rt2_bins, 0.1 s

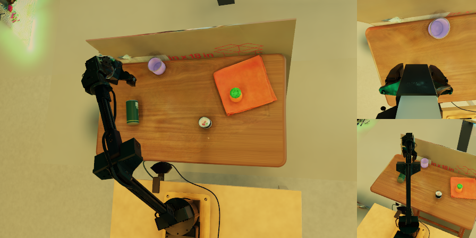R 382 174 114, 0 1 -100, -13 -99 -1, 50. Camera 145 -252 879, 15 31 -94, 4 -95 -30

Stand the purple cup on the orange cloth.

0 129 127 127 127 128 126 13
